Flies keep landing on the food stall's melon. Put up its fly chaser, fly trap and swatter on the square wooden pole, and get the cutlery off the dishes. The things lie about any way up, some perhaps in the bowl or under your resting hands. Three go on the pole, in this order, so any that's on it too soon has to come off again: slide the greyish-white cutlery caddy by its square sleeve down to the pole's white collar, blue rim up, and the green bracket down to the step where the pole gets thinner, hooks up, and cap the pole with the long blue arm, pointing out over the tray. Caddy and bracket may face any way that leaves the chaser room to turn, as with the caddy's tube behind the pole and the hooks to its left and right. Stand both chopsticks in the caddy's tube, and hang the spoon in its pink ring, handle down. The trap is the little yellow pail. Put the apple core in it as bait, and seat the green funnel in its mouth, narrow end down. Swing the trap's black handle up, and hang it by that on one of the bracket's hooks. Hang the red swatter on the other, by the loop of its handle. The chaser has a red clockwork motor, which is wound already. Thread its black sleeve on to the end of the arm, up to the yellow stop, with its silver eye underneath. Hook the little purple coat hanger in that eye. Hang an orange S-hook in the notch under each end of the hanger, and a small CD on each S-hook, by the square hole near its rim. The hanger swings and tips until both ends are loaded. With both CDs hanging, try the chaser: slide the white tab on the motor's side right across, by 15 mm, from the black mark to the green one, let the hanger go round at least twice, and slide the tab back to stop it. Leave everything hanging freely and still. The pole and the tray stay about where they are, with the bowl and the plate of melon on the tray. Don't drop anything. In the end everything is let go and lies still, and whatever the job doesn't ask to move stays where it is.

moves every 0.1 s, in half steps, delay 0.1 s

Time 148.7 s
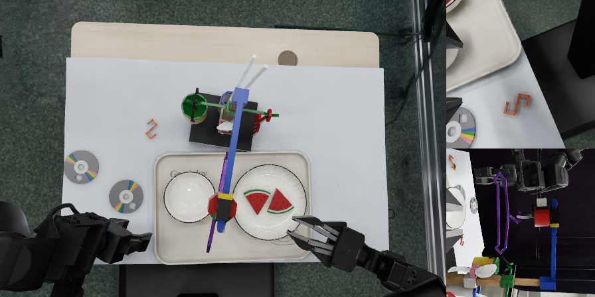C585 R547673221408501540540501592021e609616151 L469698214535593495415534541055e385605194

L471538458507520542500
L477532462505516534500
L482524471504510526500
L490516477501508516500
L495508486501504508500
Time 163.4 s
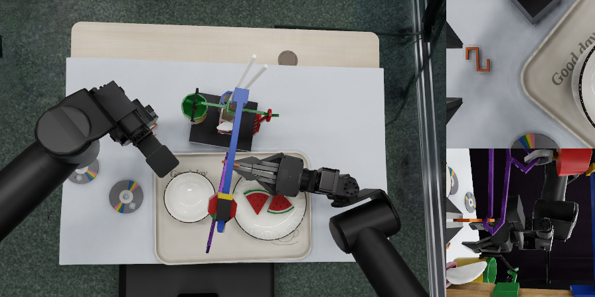C585 R520680251402505521522504598003e593632175 L469707271499600499423499436056e417624212

R500510494
R499510492
R499512490
R497512490
R497508492
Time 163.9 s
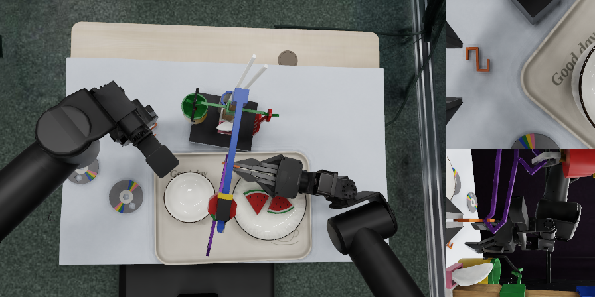C585 R520682250403505522522503597003e592633176 L469707271499600499423499436056e417624212

R498504494
R500504496
R500504496
hold
hold
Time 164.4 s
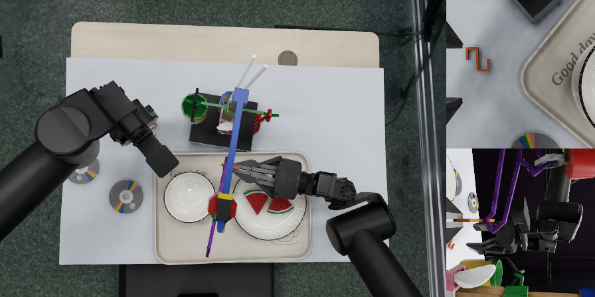C585 R520683249403505522522504597003e591633175 L469707271499600499423499436056e417624212

hold
R500502498498500498514
R500500498498500498511
R502500500500500498508
hold
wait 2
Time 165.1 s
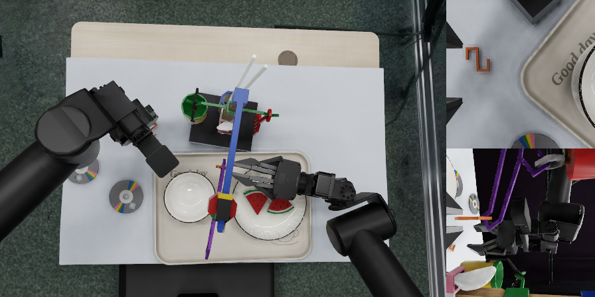C585 R519683249403506521522504598013e592633175 L469707271499600499423499436056e417624212

R520500496
R538498493
R530498496
R526498498502500502500
R528498496
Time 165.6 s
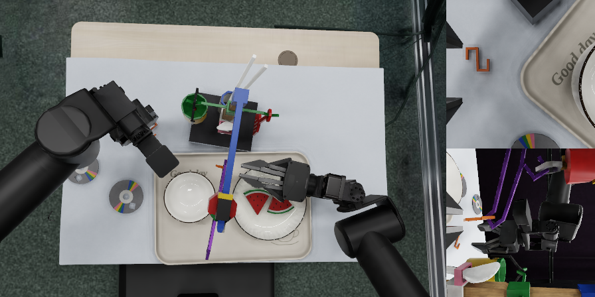C585 R524683247402506521521504598013e594632174 L469707271499600499423499436056e417624212

R528500500
R524498498
R520498496
R518498499
R518498499
